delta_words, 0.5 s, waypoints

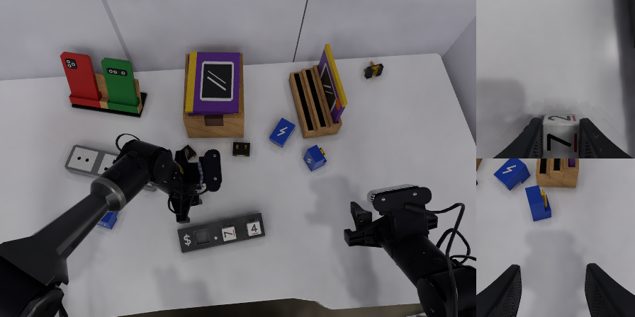R 230 635 165, -13 72 68, 98 0 19, 47. L -90 770 225, 26 97 2, 7 1 -100, 25. Camera 799, 0 93 37, 100 0 0

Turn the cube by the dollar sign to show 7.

R left 1 tipaway 0 open 1 L right 6 up 48 near 44 tipaway 8 ccw 4 tipleft 4 close 12
